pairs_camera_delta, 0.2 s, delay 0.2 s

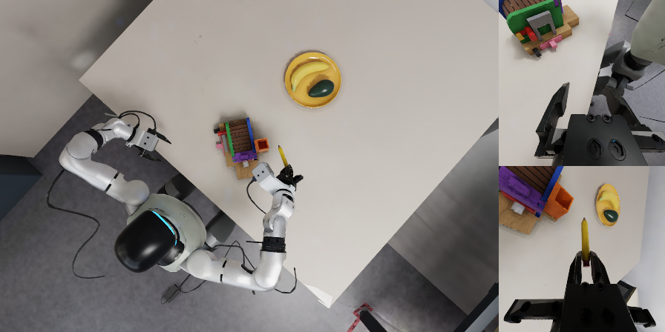R 116 7 1150, 15 -62 77, 63 -54 -56, 13. L -285 -50 1245, 68 39 62, -47 88 -4, 60. Camera 1327, 0 -4 -100

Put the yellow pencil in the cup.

R: position x=-18 y=-21 z=-31 rotation rx=-8.1 ry=+10.9 rz=-13.8 grip=-13 | L: position x=+0 y=+0 z=+0 rotation rx=+0.1 ry=+0.0 rz=+0.1 grip=-1
